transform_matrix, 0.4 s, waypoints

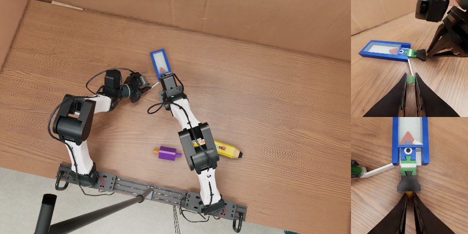R 434 14 15, 41 23 -88, 49 -87 0, 13. L 438 116 35, 52 -68 -51, -79 -61 0, 13. Camera 55 -100 1172, 23 5 -97, 21 -98 0
right matrix: 0.769 0.487 0.414 0.434 0.431 -0.873 0.226 0.014 0.472 0.005 -0.882 0.015; gripper: 0.013
left matrix: 0.310 -0.794 0.523 0.438 -0.402 -0.608 -0.684 0.116 0.861 0.002 -0.508 0.035; gripper: 0.013

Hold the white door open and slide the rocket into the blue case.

right matrix: 0.764 0.483 0.427 0.441 0.423 -0.876 0.233 0.012 0.486 0.003 -0.874 0.019; gripper: 0.007
left matrix: 0.309 -0.795 0.522 0.437 -0.402 -0.607 -0.686 0.116 0.862 0.002 -0.507 0.035; gripper: 0.009
